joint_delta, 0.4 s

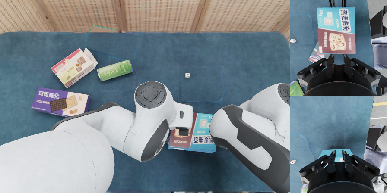R joints 3 -12 -6 -162 13 143 33, 339 -243 110, -10 16 -98, -99 2 10, 25. L joints -12 1 -29 -150 -22 157 25, 340 -60 112, -1 -21 -98, -100 2 0, 30. Camera 177 0 861, 35 4 -94, 11 -99 0

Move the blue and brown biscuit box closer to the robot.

R578426593449539503654501 L496398516419321467708501
